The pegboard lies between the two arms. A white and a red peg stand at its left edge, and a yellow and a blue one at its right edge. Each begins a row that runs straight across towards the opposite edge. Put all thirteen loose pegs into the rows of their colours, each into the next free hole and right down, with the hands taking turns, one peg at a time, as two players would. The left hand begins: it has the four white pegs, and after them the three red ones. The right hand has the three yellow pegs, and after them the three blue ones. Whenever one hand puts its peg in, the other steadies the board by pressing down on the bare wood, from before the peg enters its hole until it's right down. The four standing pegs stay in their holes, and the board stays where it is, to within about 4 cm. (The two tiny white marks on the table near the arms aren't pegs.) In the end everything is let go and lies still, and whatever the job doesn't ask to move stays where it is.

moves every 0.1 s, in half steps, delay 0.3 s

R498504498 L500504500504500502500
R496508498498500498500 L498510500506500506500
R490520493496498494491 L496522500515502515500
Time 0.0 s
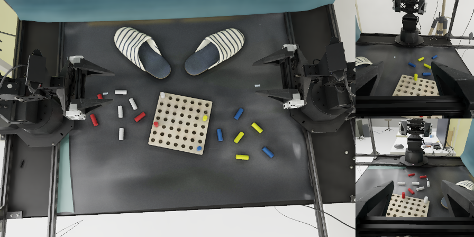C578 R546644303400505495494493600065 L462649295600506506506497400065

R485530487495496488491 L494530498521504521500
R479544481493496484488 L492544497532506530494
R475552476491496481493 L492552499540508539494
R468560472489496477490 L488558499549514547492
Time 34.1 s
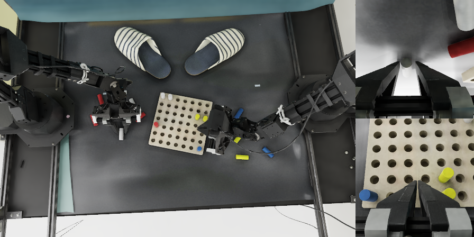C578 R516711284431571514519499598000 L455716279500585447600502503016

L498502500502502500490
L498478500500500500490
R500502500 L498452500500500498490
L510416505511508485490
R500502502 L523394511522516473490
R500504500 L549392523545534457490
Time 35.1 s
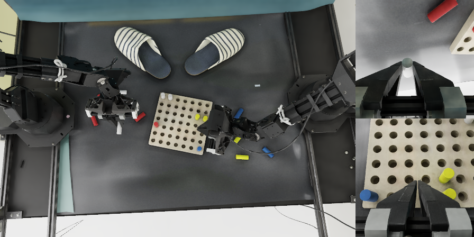C578 R516711284430570514518499598000 L457700282507593463599488489012

R504512502 L619480552577574431490
R504512502 L615486549568572438490
R504512502 L613488547562572444490
R504510502 L609488549551570449490
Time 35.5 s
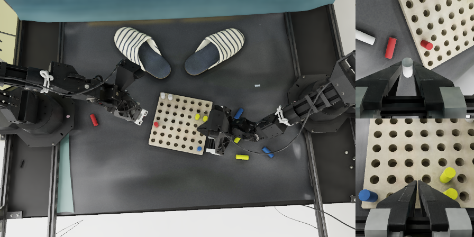C578 R516712284430570514519499598000 L473695291539592501575469441012

R504510502 L607488549543570455490
R504508502 L598486542530562462490
R506510502 L588482534524556465490
R506510502 L565482522516542475490
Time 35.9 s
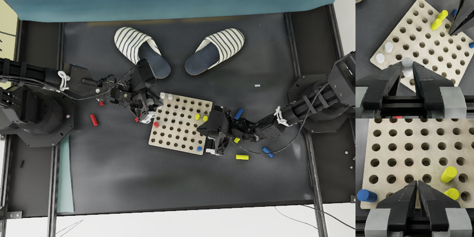C578 R515712284430570514519500598000 L490697300568573507532479408012

R506508502 L551482515509530481490
R506508502 L530498508505518488490
R506508502 L516512503501508492490
R506508502 L506526502
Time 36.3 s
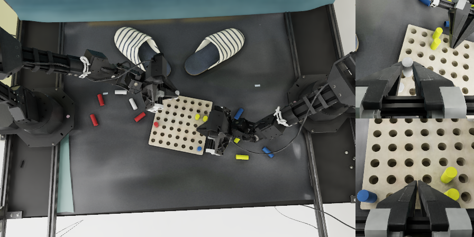C578 R515712284430570514519500598000 L501698307578562494501489401012

R506508502 L502534504
R506508502 L498528504498498498490
R504506500 L500518504
R506506502
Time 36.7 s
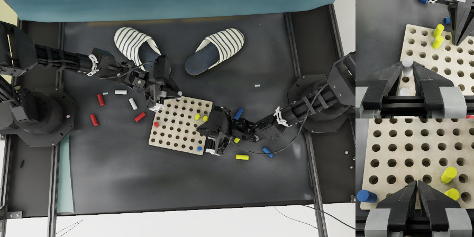C578 R515712284429570514519499598000 L502703307579560490494491401012

R506508502 L506492500
R506506502 L506488500
R506508502 L506488500
R506506502 L504488498
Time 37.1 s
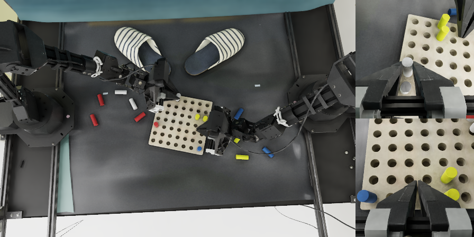C578 R515712284429569514519499598000 L501708308579561490495490401012

R504506500 L506488500
R506506502 L504490502
R506506502 L504492500
R506508502 L502492500
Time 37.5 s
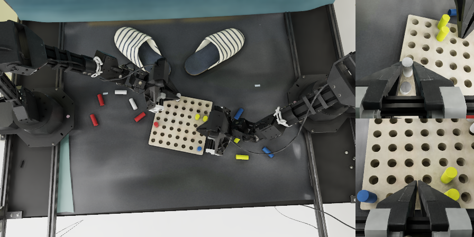C578 R515712284429569514519499598000 L501708308579561490495490401012

R506508502 L502492500
R506508502 L502492500
R506508502 L502492500
R506508502 L502496502
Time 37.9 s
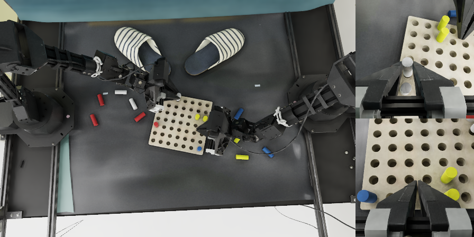C578 R515712284429569514519499598000 L501708308579560490495490401012

R506506502
R506508502
R506506502
R506506502
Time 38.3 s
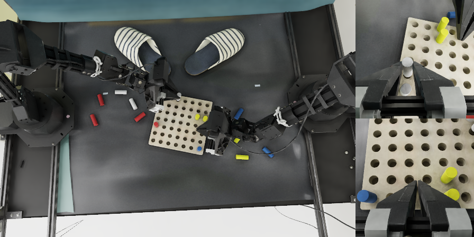C578 R515712284429569514519499598000 L501707308580560490495490401012

R506508504
R506506502
R506508502
R506506502
R506508502 L498506498
R506506500 L496510498500500504490
R506506502 L494516498
R506506502 L494520498500500506490
R506508502 L494518496
R504506502 L494518496
R506506500 L494516496
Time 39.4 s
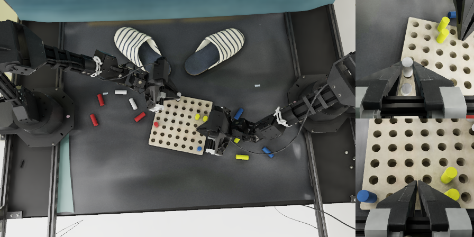C578 R515712284429569514519499598000 L501707308579560490496490401012

R506508502 L496516496
R506506502 L496516496
R504506502 L496516496
R506508502 L496512496
R506506500 L496508498
R506508502 L498504498
R506508502 L498504498
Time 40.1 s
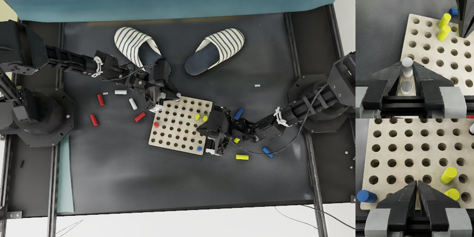C578 R515712284429569514519499598000 L501709308578561490496489401012

R506506500
R506508502
R506506500 L498502496
R506506502
R504506500
R506506500
R506506500
R506508502 L500502504502500500490
R506506502 L501504508502496500490
R506506500 L503510510
R506508502 L504512504500496498490
R506508502 L502512502498498498490
